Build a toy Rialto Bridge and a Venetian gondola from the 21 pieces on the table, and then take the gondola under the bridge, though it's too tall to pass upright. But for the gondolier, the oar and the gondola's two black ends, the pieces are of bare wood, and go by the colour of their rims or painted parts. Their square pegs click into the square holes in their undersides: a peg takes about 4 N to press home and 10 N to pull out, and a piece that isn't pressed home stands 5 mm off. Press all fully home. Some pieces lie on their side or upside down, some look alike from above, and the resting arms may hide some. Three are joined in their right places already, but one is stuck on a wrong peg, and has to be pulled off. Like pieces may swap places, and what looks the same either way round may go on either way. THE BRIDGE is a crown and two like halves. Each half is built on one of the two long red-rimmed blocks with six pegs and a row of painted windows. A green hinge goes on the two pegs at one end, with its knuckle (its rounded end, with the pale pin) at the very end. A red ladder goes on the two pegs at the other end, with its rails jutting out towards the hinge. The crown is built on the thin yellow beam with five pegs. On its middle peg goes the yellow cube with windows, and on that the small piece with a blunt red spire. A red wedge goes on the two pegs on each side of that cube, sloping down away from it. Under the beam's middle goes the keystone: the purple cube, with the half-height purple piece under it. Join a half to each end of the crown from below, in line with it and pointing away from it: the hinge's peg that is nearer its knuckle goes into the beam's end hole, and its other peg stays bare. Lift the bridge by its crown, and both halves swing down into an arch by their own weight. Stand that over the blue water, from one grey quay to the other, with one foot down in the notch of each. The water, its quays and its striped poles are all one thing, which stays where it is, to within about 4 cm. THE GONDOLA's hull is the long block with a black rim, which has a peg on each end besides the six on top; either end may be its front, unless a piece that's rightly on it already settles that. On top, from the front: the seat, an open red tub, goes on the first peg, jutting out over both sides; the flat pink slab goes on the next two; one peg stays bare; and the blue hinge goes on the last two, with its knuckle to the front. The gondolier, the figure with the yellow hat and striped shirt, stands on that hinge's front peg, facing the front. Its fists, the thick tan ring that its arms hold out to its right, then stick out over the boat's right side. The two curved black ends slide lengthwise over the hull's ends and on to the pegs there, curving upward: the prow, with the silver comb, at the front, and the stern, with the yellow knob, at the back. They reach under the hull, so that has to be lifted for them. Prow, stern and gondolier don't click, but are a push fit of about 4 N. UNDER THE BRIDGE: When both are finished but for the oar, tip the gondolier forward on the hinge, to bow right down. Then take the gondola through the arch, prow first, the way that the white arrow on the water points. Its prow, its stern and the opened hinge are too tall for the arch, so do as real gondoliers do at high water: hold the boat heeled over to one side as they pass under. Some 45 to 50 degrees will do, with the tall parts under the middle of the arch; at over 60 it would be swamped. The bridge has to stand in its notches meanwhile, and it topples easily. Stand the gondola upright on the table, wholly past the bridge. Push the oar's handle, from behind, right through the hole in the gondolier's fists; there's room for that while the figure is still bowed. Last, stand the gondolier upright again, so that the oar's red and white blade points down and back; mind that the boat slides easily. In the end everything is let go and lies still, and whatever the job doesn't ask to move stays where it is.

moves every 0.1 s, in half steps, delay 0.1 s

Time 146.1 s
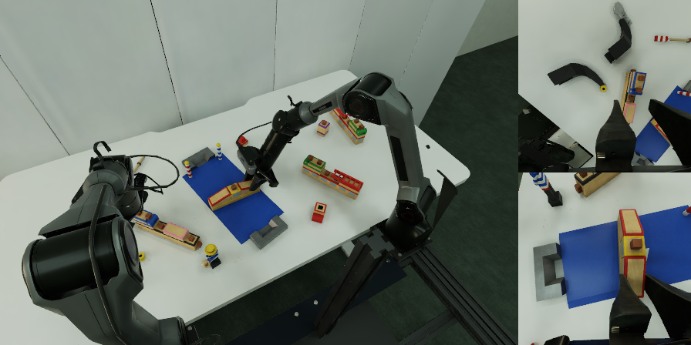C551 R493694394455586476454501589030 L425666350481597514521490597050

R506502501
R504502500
R504502500
R504502500
R504502500
R504502500
R504502500
R504502500
R503502499
R503502499
R503502499
R503502499
R503502499
R503502499
R500500500
R497498501501500503490
R497498501501500503519
R499498502502500501519
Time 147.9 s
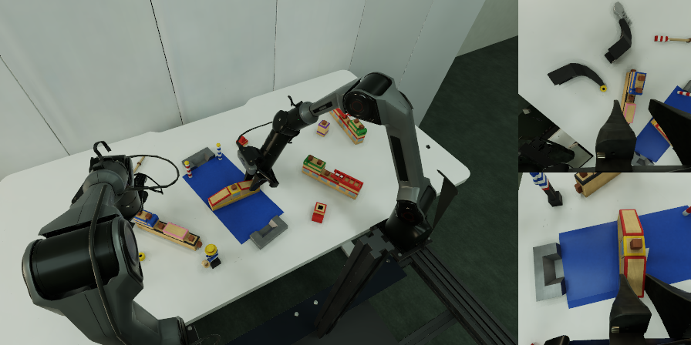C551 R494694394454586476454500589032 L425666350481597514521490597050

R499498502500500500516
R493494505
R493494505
R493494505
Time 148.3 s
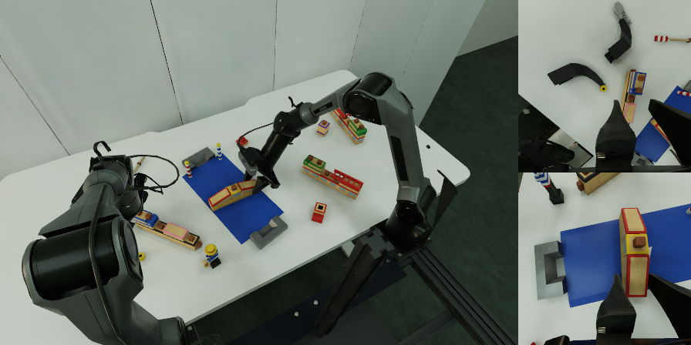C551 R494695394455586476454501589048 L425666350481597514521490597050

R493492505
R498484508
R501474510
R510456519499506502500
R517440527500510500500
R513438551499526497509
R508440568498540492509
